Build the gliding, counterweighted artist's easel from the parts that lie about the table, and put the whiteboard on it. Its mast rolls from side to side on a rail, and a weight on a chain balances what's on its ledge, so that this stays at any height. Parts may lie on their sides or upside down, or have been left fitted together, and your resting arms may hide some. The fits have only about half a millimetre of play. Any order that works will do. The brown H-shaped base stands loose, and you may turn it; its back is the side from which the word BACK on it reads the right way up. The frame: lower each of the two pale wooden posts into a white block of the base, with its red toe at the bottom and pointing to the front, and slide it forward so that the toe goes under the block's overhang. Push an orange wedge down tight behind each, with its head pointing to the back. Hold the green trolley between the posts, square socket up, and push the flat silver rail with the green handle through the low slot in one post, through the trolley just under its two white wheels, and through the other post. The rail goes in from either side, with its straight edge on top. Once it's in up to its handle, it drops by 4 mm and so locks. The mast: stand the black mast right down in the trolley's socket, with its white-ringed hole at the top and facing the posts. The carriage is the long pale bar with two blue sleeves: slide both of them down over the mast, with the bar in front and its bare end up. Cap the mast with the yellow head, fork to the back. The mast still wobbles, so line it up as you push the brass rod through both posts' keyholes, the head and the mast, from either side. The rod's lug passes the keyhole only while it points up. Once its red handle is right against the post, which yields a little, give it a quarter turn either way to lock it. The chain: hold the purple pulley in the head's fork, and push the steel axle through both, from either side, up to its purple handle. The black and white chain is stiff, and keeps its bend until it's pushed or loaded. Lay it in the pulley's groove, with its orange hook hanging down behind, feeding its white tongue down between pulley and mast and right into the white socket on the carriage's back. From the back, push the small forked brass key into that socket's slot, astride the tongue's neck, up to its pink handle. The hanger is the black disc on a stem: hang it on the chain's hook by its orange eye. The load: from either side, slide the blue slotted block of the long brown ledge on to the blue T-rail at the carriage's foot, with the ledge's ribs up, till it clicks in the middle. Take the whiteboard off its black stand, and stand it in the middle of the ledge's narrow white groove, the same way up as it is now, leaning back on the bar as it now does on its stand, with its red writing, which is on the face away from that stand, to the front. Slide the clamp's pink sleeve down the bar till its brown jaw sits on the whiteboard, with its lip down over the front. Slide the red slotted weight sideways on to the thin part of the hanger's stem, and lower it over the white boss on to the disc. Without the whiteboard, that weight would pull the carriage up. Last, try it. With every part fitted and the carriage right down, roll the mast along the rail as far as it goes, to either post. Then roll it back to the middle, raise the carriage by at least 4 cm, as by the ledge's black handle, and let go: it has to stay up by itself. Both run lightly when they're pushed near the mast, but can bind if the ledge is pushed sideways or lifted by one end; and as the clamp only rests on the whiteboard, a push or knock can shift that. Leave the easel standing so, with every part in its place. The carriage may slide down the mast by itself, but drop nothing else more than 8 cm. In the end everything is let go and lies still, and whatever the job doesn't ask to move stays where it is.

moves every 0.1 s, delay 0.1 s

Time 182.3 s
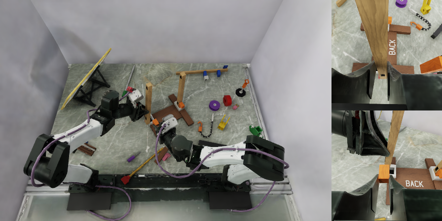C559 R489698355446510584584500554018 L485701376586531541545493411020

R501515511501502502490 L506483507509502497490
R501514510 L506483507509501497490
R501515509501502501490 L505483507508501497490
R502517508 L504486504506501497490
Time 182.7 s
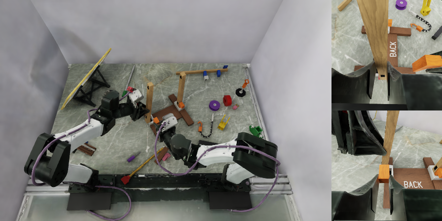C559 R490700358449509586586501551018 L487699377587528542544498410020

R501516506 L502491503503500498490
R502515507 L501493502
R502515507501501500490 L501494501
R501513505 L501495500
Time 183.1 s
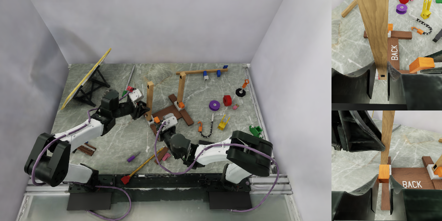C559 R490702360450509586587502550018 L487697378587526542544500410020

R500512503 L501495500
R501510502 L501495500
R501509502 L501495500
R501510501 L501495500
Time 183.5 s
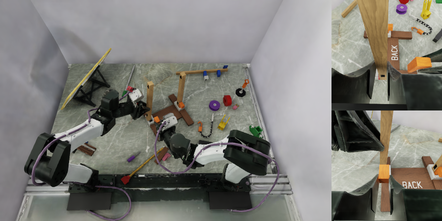C559 R490702361451508587587502549018 L487697378587526542544500410020

R501511501 L501495500
R501511501 L501495500
R501511501 L501495500
R501511501 L500495500
R501511501 L500495501
R500510501 L500496501
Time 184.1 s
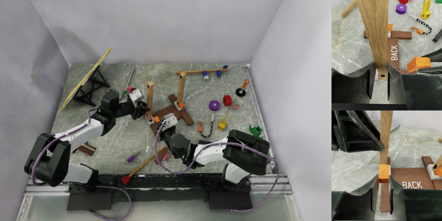C559 R490705361451509587587501549018 L487697377587526542543500410020

R500504501 L500495501
R499498500 L500495501
R499497500 L500496501
R499498500 L500496501
